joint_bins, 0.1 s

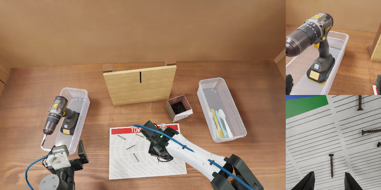R joints 43 97 60 -50 2 60, 221 -56 59, 5 0 -100, -30 -96 -1, 33. L joints 22 10 15 -20 13 2, 224 303 209, 96 17 -24, 18 -98 2, 95. Camera 45 21 933, 47 -1 -88, -3 -100 -1

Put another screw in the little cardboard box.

128 127 128 128 128 128 93 128 128 128 128 128 128 255
